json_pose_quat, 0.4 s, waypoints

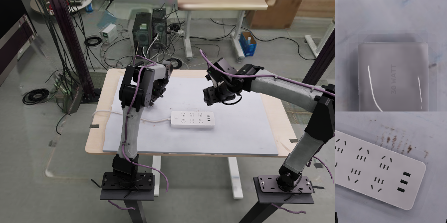R 290 -32 227, 49 18 -85, 34 -94 0, 64. L 429 250 68, 22 36 -91, 85 -53 0, 79. Camera -373 148 914, 65 1 -76, 2 -100 0
{"right": {"position": [0.290, -0.032, 0.227], "rotation": [0.049, -0.948, -0.165, -0.268], "gripper": 0.064}, "left": {"position": [0.429, 0.250, 0.068], "rotation": [0.107, -0.854, -0.474, -0.187], "gripper": 0.079}}

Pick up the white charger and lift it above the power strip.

{"right": {"rotation": [0.049, -0.948, -0.165, -0.267]}, "left": {"position": [0.437, 0.264, 0.032], "rotation": [0.107, -0.854, -0.474, -0.184], "gripper": 0.078}}
